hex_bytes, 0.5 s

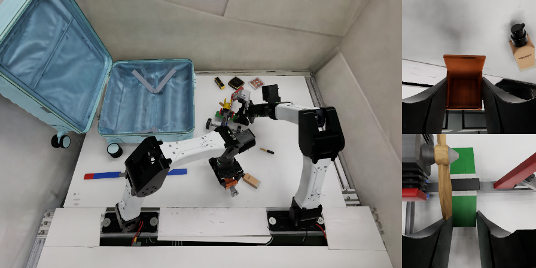R 160 817 567, -82 51 28, 32 0 95, 32. L 102 779 245, 9 99 -10, 92 -5 38, 44. Camera 850, -1 86 51, 100 1 0

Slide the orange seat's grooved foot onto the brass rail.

800800800800800800C6A9578F87F559CA5EA91FFF
